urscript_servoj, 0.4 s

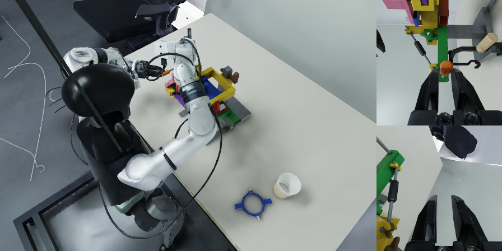R joints -116 -30 58 15 2 22 50, 365 118 322, 59 66 -47, 28 37 88, 16. L joints -83 95 -105 15 23 -50 54, 301 188 175, 63 -77 -1, -1 0 -100, 14. Camera -35 -357 824, 34 40 -85, 76 -65 0
servoj([-2.0200, -0.5170, 1.0104, 0.2607, 0.0274, 0.3817, 0.8704]) # right
rq_move(207) # right
servoj([-1.4424, 1.6662, -1.8240, 0.2633, 0.4043, -0.8698, 0.9361]) # left
rq_move(212) # left

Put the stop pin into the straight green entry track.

rq_move(206) # right
servoj([-1.4479, 1.6278, -1.8206, 0.3174, 0.3901, -0.8881, 0.9284]) # left
rq_move(255) # left
